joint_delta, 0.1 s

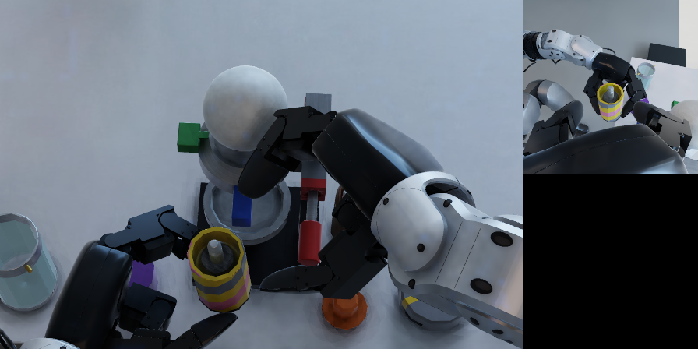R joints -66 -47 41 -25 63 74 -24, 284 1 246, -18 74 -65, 97 24 0, 57, tips -17 41 129, -18 108 126, -50 35 57. L joints 0 0 -5 -21 14 29 -19, 278 32 158, 11 -99 -11, 99 11 1, 34, tips 7 59 126, 9 102 133, 44 38 56. Camera 4 -1 863, 46 1 -89, 2 -100 0

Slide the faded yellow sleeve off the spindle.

R502516504500499507482507i500500500 L500500500500500500500466t500500500i500500500
